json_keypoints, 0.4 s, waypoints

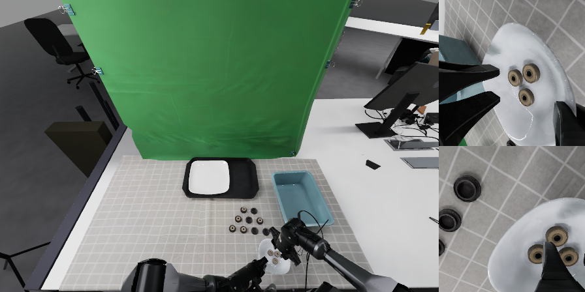R 154 -199 101, -3 -1 -100, -86 -51 3, 29. L 106 -123 83, 40 -63 -66, -37 55 -75, 3. Camera -48 33 923, 69 1 -72, 0 -100 -2
{"right": {"points": [157.4, -197.9, 221.2, 174.9, -186.6, 100.6, 133.1, -211.2, 102.0]}, "left": {"points": [59.0, -47.2, 162.7, 102.1, -116.7, 74.2, 110.9, -129.6, 91.7]}}

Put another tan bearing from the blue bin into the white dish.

{"right": {"points": [138.3, -229.1, 295.4, 194.7, -189.6, 190.7, 139.2, -231.0, 170.1]}, "left": {"points": [59.0, -47.2, 162.7, 102.8, -117.7, 75.5, 110.2, -128.7, 90.4]}}
